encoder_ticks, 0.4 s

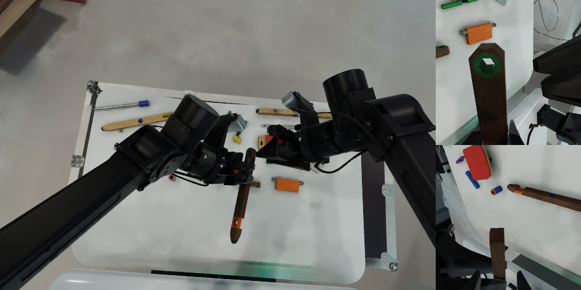R joints 16 108 89 -63 -42 24, 335 -84 206, -13 67 -73, -14 -74 -65, 27. L joints -36 109 81 -36 40 -37, 293 -44 184, -15 -72 -67, -6 -67 74, 18. Camera 226 3 759, 22 1 -98, 7 -100 0
2235,3276,3065,1333,1569,2326,27,1640,3292,2971,1639,2504,1629,18

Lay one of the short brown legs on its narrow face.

2238,3275,3065,1327,1559,2326,26,1640,3289,2970,1649,2511,1628,0
